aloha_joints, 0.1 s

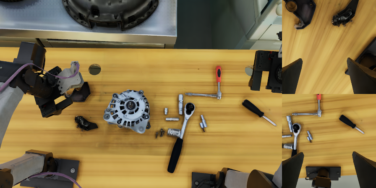R joints -10 86 110 -86 -5 -10, 282 -350 307, 47 0 -88, 1 -100 0, 87. L joints -3 75 69 -77 16 57, 211 281 165, 10 -29 -95, -87 -48 5, 80. Camera 1 -24 956, 32 3 -95, 10 -100 0
[-0.045, 1.307, 1.209, -1.349, 0.288, 0.991, 0.92, -0.176, 1.502, 1.923, -1.504, -0.090, -0.167, 1.00]

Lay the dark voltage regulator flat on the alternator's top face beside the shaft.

[-0.134, 1.290, 1.024, -1.269, 0.409, 1.368, 0.84, -0.176, 1.502, 1.923, -1.504, -0.090, -0.167, 1.00]
